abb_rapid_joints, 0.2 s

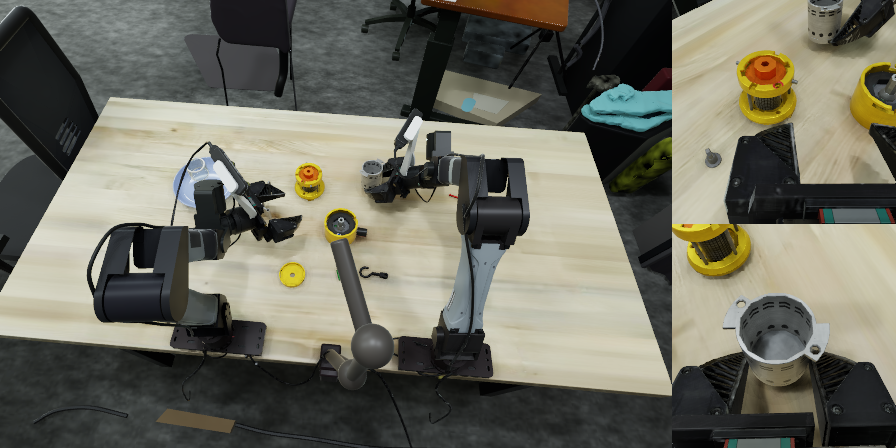R joints 4 121 72 -13 -50 -49, 442 -72 35, 25 78 -57, 93 -36 -8, 56. L joints 6 77 16 28 52 27, 307 133 92, 61 -72 -34, -76 -65 0, 74. Camera -170 -8 846, 50 3 -87, 9 -100 2
T_ROB_R: MoveAbsJ [3.8,120.7,71.8,-13.3,-49.6,-49.4], vmax, fine, tool0;
T_ROB_R: g_MoveTo 55.8;
T_ROB_L: MoveAbsJ [6.1,77.4,16.0,28.2,51.5,27.1], vmax, fine, tool0;
T_ROB_L: g_MoveTo 74.0;

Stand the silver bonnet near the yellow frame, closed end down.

T_ROB_R: MoveAbsJ [3.4,127.7,85.6,-34.7,-58.7,-74.0], vmax, fine, tool0;
T_ROB_R: g_MoveTo 45.2;
T_ROB_L: g_MoveTo 73.8;
